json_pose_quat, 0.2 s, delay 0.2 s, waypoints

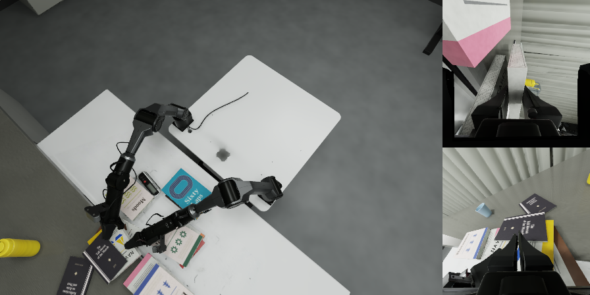R 588 -63 205, 79 40 -46, 18 -88 -45, 0. L 561 12 150, 91 -38 -16, 16 -2 99, 22. Camera 338 294 1181, -29 -26 -92, -66 75 0
{"right": {"position": [0.588, -0.063, 0.205], "rotation": [0.248, -0.855, 0.025, -0.455], "gripper": 0.000}, "left": {"position": [0.561, 0.012, 0.150], "rotation": [0.549, 0.624, 0.434, 0.347], "gripper": 0.022}}

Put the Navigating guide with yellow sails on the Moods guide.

{"right": {"position": [0.585, -0.064, 0.193], "rotation": [0.239, -0.866, 0.019, -0.440]}, "left": {"position": [0.561, 0.012, 0.151], "rotation": [0.552, 0.623, 0.431, 0.348], "gripper": 0.000}}
